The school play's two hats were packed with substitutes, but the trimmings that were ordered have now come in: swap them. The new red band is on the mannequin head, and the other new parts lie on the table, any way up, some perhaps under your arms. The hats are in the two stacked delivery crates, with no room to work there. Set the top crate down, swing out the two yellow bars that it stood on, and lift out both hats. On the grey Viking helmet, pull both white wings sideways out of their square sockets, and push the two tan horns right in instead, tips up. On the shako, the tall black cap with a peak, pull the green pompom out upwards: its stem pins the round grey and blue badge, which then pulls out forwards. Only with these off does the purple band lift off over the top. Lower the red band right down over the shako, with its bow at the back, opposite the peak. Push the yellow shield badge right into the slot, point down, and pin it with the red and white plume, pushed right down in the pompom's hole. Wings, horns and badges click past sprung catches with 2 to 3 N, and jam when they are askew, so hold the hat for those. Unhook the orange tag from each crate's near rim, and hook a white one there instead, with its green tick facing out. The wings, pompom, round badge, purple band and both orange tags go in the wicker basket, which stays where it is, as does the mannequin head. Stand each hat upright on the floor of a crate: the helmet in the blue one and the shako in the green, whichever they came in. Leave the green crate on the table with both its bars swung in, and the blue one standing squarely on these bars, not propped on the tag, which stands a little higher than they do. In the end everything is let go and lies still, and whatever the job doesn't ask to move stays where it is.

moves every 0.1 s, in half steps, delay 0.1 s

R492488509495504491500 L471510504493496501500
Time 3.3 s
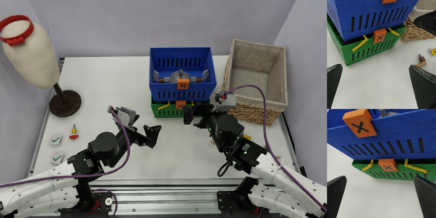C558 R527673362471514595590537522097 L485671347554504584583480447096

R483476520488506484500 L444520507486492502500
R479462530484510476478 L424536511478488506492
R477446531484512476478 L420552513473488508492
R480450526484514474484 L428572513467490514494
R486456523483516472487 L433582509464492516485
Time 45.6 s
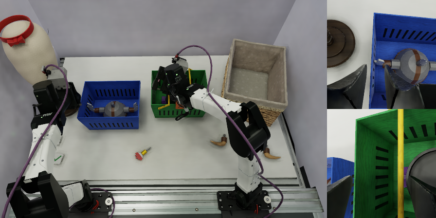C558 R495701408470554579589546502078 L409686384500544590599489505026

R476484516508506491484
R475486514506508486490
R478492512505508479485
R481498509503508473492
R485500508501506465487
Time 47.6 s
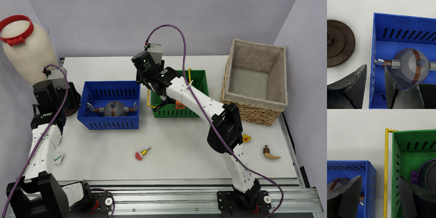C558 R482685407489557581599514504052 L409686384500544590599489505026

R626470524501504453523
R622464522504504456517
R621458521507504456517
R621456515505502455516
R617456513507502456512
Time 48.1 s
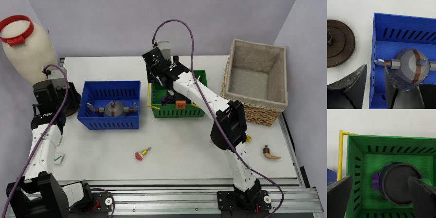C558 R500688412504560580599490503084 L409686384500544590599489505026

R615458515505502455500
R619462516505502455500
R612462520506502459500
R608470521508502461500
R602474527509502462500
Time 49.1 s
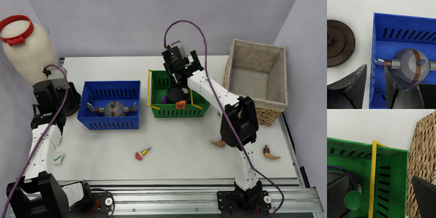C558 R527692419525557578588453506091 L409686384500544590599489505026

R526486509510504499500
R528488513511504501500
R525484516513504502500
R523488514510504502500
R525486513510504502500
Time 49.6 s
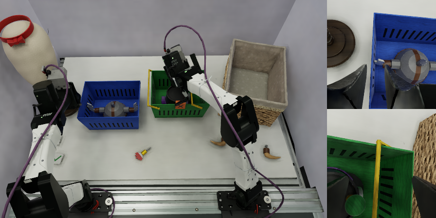C558 R527697419525556579587452507091 L409686384500544590599489505026

R520482514510504502500
R519488512510504502500
R518486508507502502500
R519490510507502502500
R519492510506502500500
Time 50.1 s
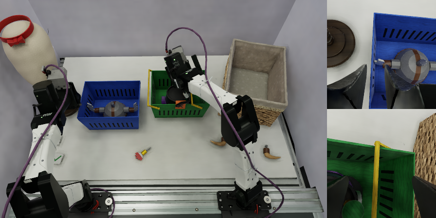C558 R529699420525555580588452505091 L409686384500544590599489505026

R516494509506502500500
R516488509506502500500
R514488506
R515486505
R515488505
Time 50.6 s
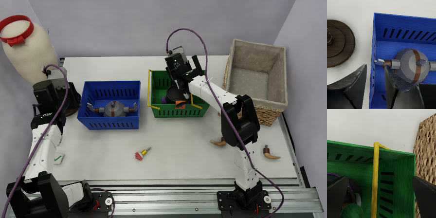C558 R529700421525554580588452505091 L409686384500544590599489505026

R515488505
R514488504
R513488502
R510488502
R506486500
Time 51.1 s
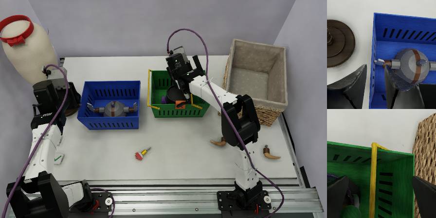C558 R530700422526554580588452504091 L409686384500544590599489505026

R500484500
R500484500
R501486499
R501486499
R501492499
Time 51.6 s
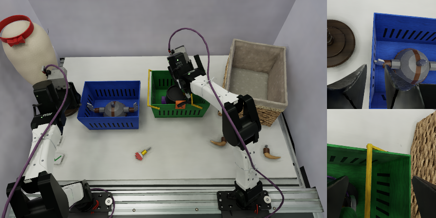C558 R532699422526553580588452503091 L409686384500544590599489505026

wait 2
R500506500
R500506500
R500506500
R500504500
R500504500
R500506500
R500504500
R500504500
R510506499500502500493
R518506500500500500493
R527508500500500500487
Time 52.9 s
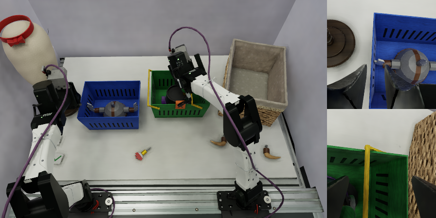C558 R532698422526553581588452503087 L409686384500544590599489505026

R528500502500500500491
R529484506504500507485
R525472504505498512491
R523472501505496517485
R518472502505494520490
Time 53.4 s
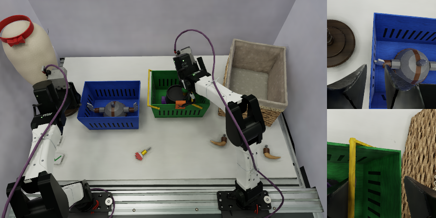C558 R539701421529554579588452501067 L409686384500544590599489505026

R514476504503492524487
R511480503503492527493
R511484503502492536488
R510488502503494540492
R510486502503494543488
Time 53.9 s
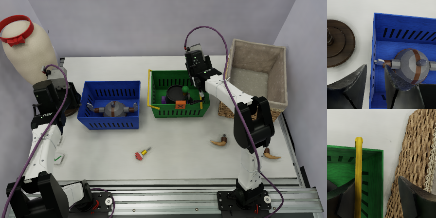C558 R545699421523557579592461501049 L409686384500544590599489505026

R508484503503494543493
R496486504504494534495
R484488503504494526500
R474490501503494519500
R477490502505494514500
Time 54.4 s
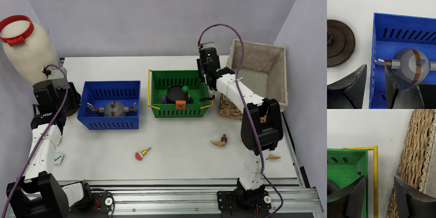C558 R551698422515560578597475500040 L409686384500544590599489505026

R479462495505494512500
R479436489505494512500
R479402476505490509500
R476378465504484507500
R466400456500470506500
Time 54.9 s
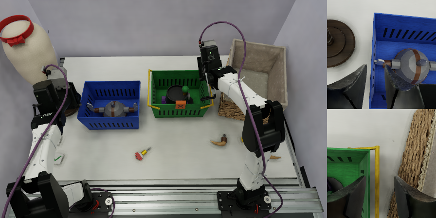C558 R550692421512559579598478501040 L409686384500544590599489505026

R456438448493456504500
R449486446485444498500
R445518447479436495500
R446536446476434492500
R448540442476432492500
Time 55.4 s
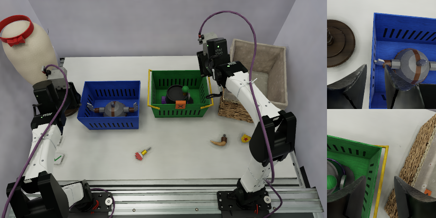C558 R544680414493560580596481522040 L409686384500544590599489505026

R451528442478432493500
R454518442482432495500
R452512441483432496500
R454508439485432498500
R454506439485432498500
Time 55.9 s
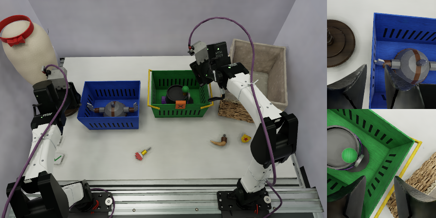C558 R536685406470569566581482556040 L409686384500544590599489505026

R454504439485432498500
R452498441486432499500
R451496442486432502500
R452504441484432501500
R451514439480430499500
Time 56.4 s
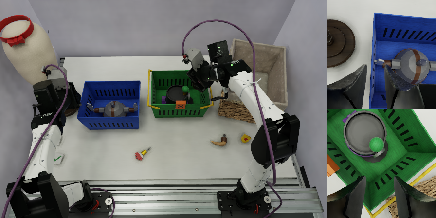C558 R530684397452573549557484580040 L409686384500544590599489505026

R451526439477430499500
R452532438475432499500
R461532444477446502500
R459526443477450502500
R459522445480454502500
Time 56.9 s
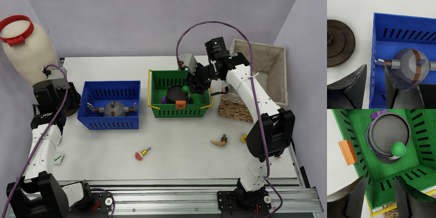C558 R526685391442577527529488595040 L409686384500544590599489505026

R457518450481456503500
R463520455483464505500
R468522459481470506500
R471522464483474505500
R468520467483474505500
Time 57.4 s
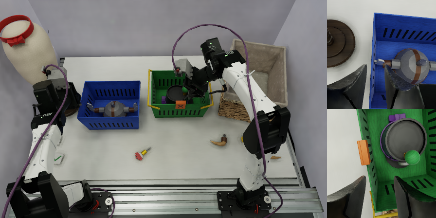C558 R523686387440579515513491599040 L409686384500544590599489505026

R465522467483474505500
R464522465481474506500
R471520467484478506500
R475516472484484506500
R477512475485488508500
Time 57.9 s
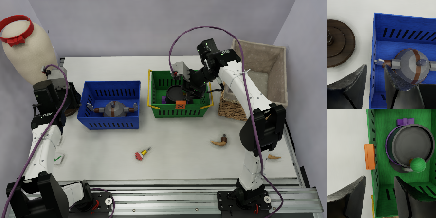C558 R521688385440580508504493600040 L409686384500544590599489505026

R477512475485490508500
R477510475485490508500
R479512476485490508500
R480512478487490506500
R487510485488494505500
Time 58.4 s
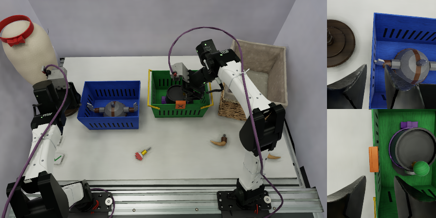C558 R519689383438579505502495600040 L409686384500544590599489505026

R493502493494496503500
R497494497
R500492500
R501496501
hold
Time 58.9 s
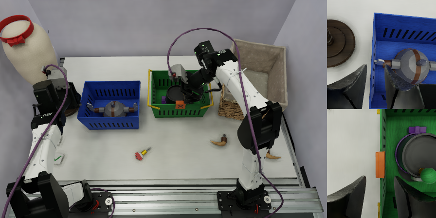C558 R517690382437578499499500600040 L409686384500544590599489505026

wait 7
R496510501503500500500 L526504509490500498505
R490524501506500500500 L554508516480502499505
R489530502507500502500 L578518518470502500516
R487530501506500500500 L591522521467504502513
R488514505510502502500 L584530513466500504509
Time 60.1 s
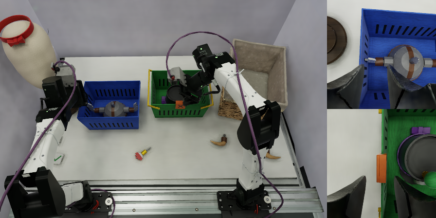C558 R516694381437578498498501600040 L417688386503551586599490502037

R493500507510502502500 L552526504473496503500
R496504504508504500500 L550532501476494506500
R497504503506504500500 L548536500478494509500
R499506501506504500500 L556534503480496510500
R499504501504504499500 L555530504482498510500
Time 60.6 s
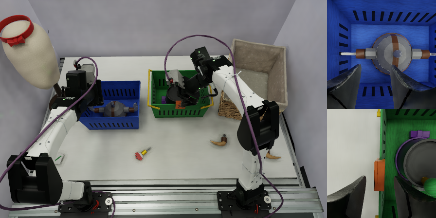C558 R515697382436577499497498600040 L430696387502565576600495501042

R499504501504506499500 L535526506488496508500
R500502500504506499500 L519520510493494507500
R500504500503506500500 L514518512496494504500
R503502500501506499500 L514516512
R503500500504506499500 L516510512500498503500
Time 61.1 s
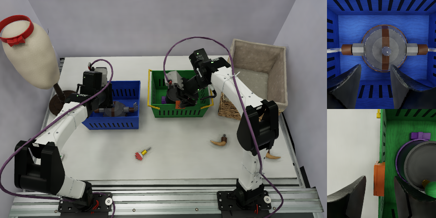C558 R514698382436577499496498600040 L435703387500571570600499501042

R503500500503506497500 L518506514
L518508514
L515508514
R503502500 L511506512
R501506499503506497500 L509504508
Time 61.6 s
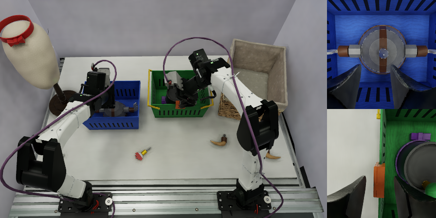C558 R513699382436577500497498600040 L437704388499571570600500501042

R501506499 L510504505
L510506505
R503498503 L510506505
R504496502 L508504503
R503496500 L504502502
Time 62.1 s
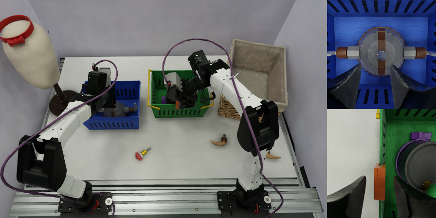C558 R513700382437577501498497600040 L438705388499571570600500502042

hold
R500500500500500500485
R500502500500500500485
R500504500499500501489
hold
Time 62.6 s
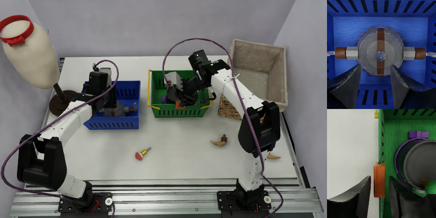C558 R514699382437577503499496600026 L438705389498571570600500502042

hold
hold
R500500500500498500474
R500500500500498500474
R500500500500500500484
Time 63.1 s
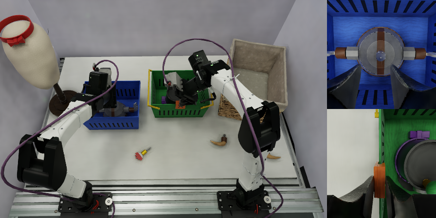C558 R514699382437577503499496600015 L438705389498571570600500502042

R500500500500500500487
R500500500500498500487
R500500500500498500487
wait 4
R500480497
R500462497
R502436496
R503422495499502501490
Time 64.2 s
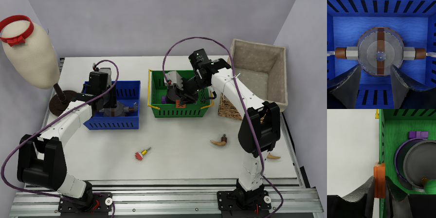C558 R514696382437577503499496600014 L438705389498571570600500502042

R527414500497514503490
R551414506494526503490
R583426512487540504490
R605428516486552505490
R607436517486554505490
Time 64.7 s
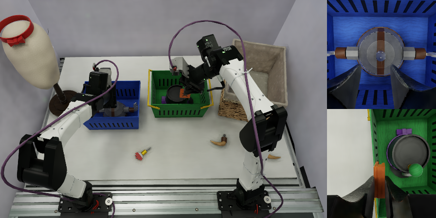C558 R520681385436576510509494599014 L438705389498571570600500502042

R597442512487552506490
R576450507491542505490
R572458508493540507490
R577462511494542505490
R573464512496540504490
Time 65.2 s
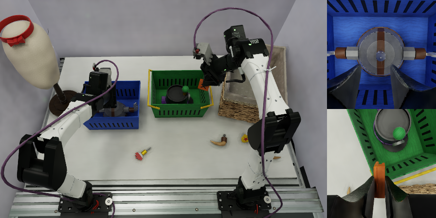C558 R537673389438575523536501593014 L438705389498571570600500502042

R580462517497544505490
R583464517497546505490
R573468515498540504490
R578472518498542504490
R581474521498544504490
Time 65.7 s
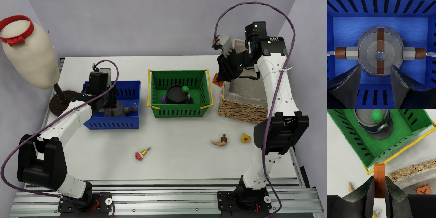C558 R552670393443574535557505582014 L438705389498571570600500502042

R574478520500542503490
R578484524500544503490
R583488530500548503490
R572488529503542500490
R576498534501544501490
